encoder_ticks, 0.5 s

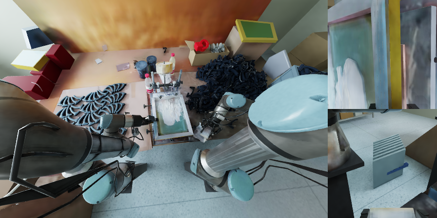R joints 61 -74 123 -84 -86 2, 256 -277 59, -68 47 -56, 56 83 2, 55. L joints 60 -71 155 -219 -125 -54, 341 86 114, 22 -79 -57, -4 58 -81, 36. Camera 106 29 741, 46 -1 -89, -1 -100 0
2736,1208,3453,1092,1068,2069,55,2736,1235,3811,-441,622,1438,36

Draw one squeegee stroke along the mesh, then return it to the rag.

2727,1236,3455,1098,1065,2074,16,2736,1235,3811,-442,622,1438,36
